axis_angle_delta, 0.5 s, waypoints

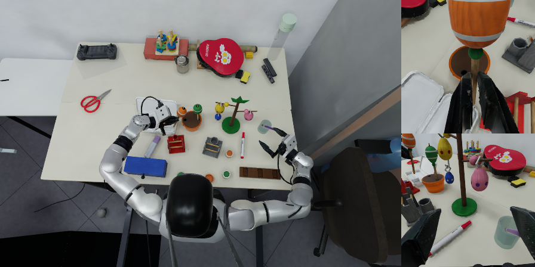R 324 -279 151, 69 71 -17, 72 -70 -1, 82. L 380 114 143, 38 -76 -52, -91 -42 -4, 7. Camera -5 -18 1004, 35 2 -94, 6 -100 0

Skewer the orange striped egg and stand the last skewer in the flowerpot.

right position: 0.1 0.0 0.0; rotation: -0.94 0.00 0.34 0.2; gripper: 8.3
left position: 3.4 -2.4 1.7; rotation: -0.91 -0.37 0.21 20.4; gripper: 0.0
